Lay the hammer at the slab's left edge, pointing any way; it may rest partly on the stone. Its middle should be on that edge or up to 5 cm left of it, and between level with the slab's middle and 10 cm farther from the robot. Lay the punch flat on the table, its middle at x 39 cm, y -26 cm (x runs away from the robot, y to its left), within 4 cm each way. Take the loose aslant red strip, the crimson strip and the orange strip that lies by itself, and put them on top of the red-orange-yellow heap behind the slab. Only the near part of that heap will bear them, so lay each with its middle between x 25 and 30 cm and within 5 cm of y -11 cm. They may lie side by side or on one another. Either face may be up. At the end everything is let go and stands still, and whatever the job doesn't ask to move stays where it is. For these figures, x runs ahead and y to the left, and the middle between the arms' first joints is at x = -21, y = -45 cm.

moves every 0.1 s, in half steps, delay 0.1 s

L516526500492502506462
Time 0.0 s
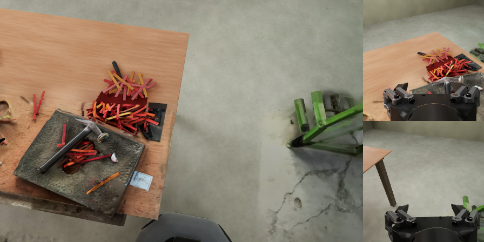C568 R625660267484559579598500520090e597628129 L376659309551559563578499438090e376631180

L532550503486504513462
L549562503484506514472
L535540499489504509490e490462499
L534540499487504509500e487456503
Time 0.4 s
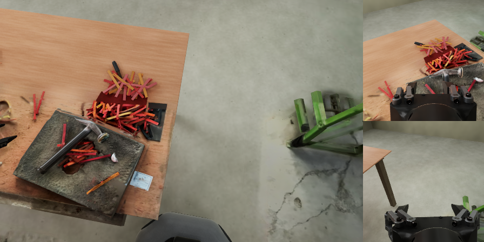C568 R625660267484559579598500520090e597628129 L381668310547567558578500437053e375628181

L535554499484504514500
L548562501482508514500
L534542497488506507500
L532540498489504509500
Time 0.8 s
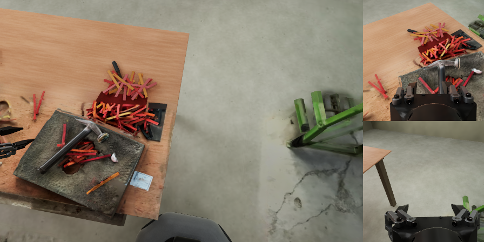C568 R625660267484559579598500520090e597628129 L386677310542575550576500435052e373622183

L535554499484502514500e482460528
L549558501484506512500e477452539
L532542496487506509500
L524536494488504507500
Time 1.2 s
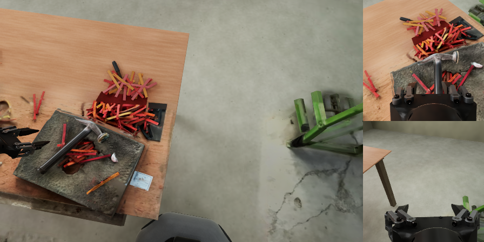C568 R625660267484559579598500520090e597628129 L393686311537583543575501434052e369616188

L523534498492504508500
L526532497492504506500
L519526497493502504500e491470526
L517520498493502504500e491464526
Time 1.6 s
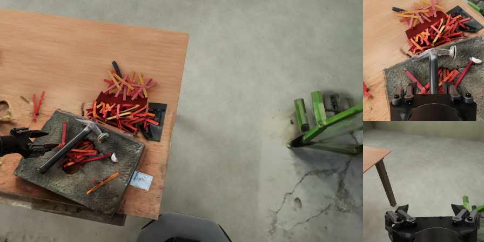C568 R625660267484559579598500520090e597628129 L398693311533587536574500433052e367614194

L511516497495502505500
L511512499497502503500
L509512498497502503500
L511514497e495476519
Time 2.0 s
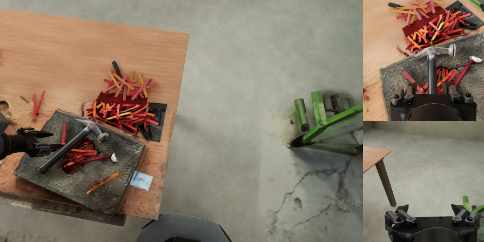C568 R625660267484559579598500520090e597628129 L399696311531589534573500432052e366610197

L509512496495502503500e494472521
L507510496495502503500
L506504502
L502502499
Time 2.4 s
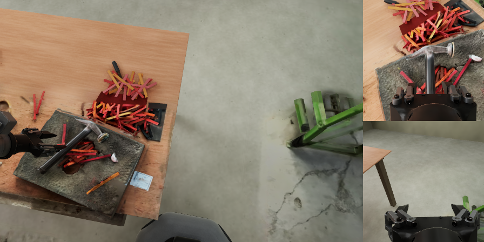C568 R625660267484559579598500520090e597628129 L401698311530590531573500431052e365606201

L502502499
L501502498
L501502496
L501502496
L502502499
hold
L516524511
L529548523500504500500
L532552526498506499500
L517548519
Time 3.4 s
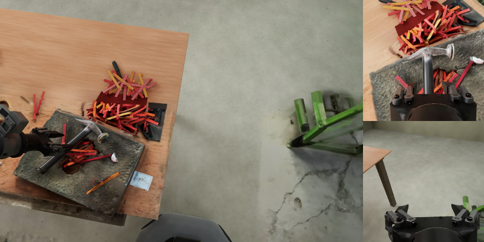C568 R625660267484559579598500520090e597628129 L405704313530590530572499430052e364606206

L510548515
L502540507
L499530502
L496516501499500502460
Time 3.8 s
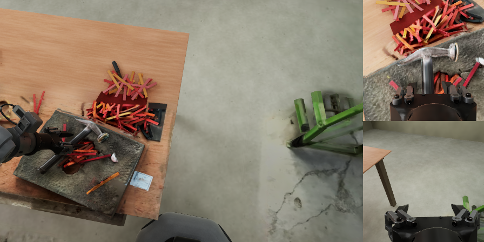C568 R625660267484559579598500520090e597628129 L408713316531590530571499430052e363606214

L496506499499500502460
L497500503500500500460
L498500501500500500473
L498500501500498500473
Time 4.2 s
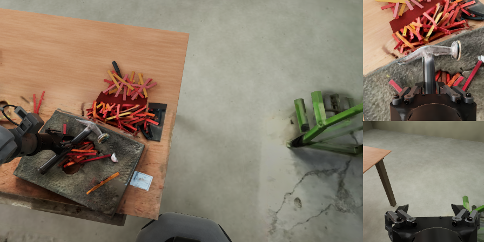C568 R625660267484559579598500520090e597628129 L408714316530591529571499430027e363606215

L498500499500498500473
L498488499
L500474500
L492442508
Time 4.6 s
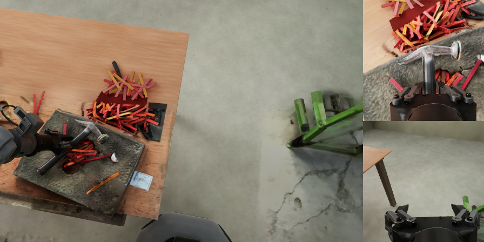C568 R625660267484559579598500520090e597628129 L407714315529591528572499430027e363606214

L486412519
L489434524506500500490
L499470518506500500490
L504492507
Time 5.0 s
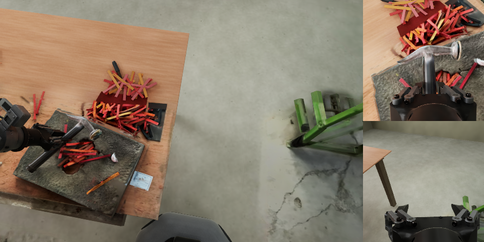C568 R625660267484559579598500520090e597628129 L404703316529591529572499430027e364607210

L504492507
L504492507
L502492507
L503492505
L503494505
L501496502
hold
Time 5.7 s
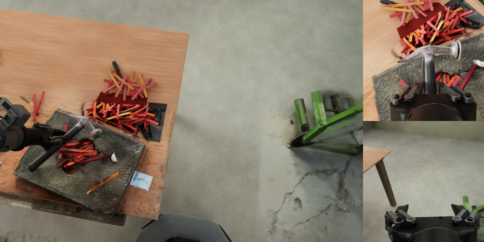C568 R625660267484559579598500520090e597628129 L405703316530591529571499430027e364607210

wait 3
L472498511499494496490
L443498519496486493490
L418498527495480495490
L445498518497486497490
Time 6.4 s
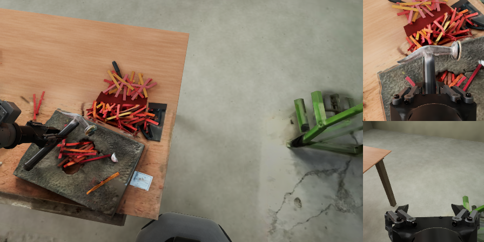C568 R625660267484559579598500520090e597628129 L399702318531590529575495434027e364607210

L452500518497488497490
L443502519496486493490
L423504524495482495490
L444506514497486497490e500490516
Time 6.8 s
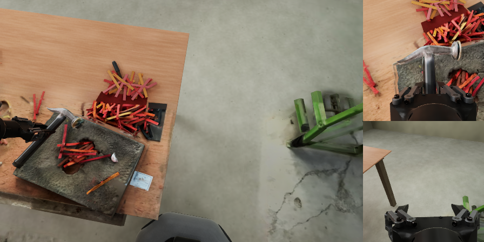C568 R625660267484559579598500520090e597628129 L388702322532590530581491442027e364607213

L451510513495486496490e499490520
L440516514493484494490
L421518522495482495490
L446516508495488496490
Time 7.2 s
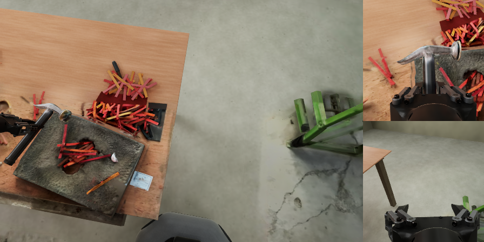C568 R625660267484559579598500520090e597628129 L379702326533589532585487449027e363606217

L455528506495488496490
L461536508493486494490
L453540504493486496490
L458534503495488496490
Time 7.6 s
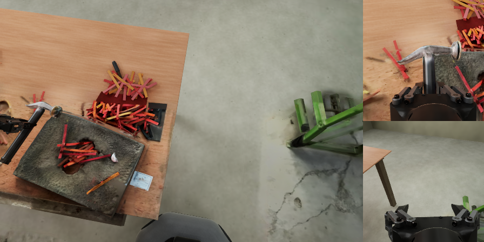C568 R625660267484559579598500520090e597628129 L369707330534588532589481459027e363606223

L469526500496492499490
L480526497
L488526497
L491526493
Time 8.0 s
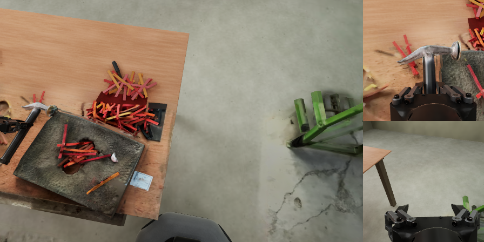C568 R625660267484559579598500520090e597628129 L364712331533588533591480463027e364606227

L491520493
L491518493
L493518496
L493518496
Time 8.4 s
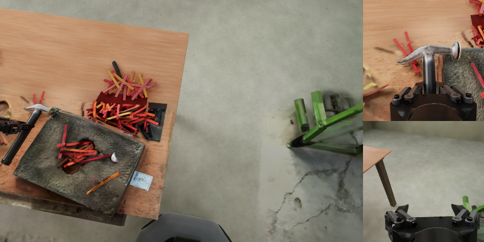C568 R625660267484559579598500520090e597628129 L363714331533588533591480463027e364606229

L493518494
L493514494498498499518
L495508495498498499518
L494508492498500501515
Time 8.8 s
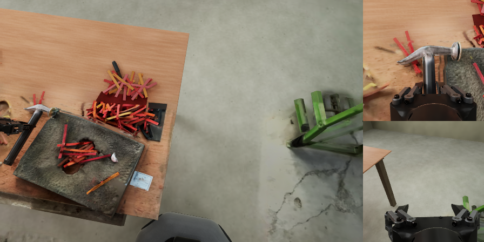C568 R625660267484559579598500520090e597628129 L363716331534588534591480463034e364606231

L494510490496500501505
L494508490
L494510490
L496508493
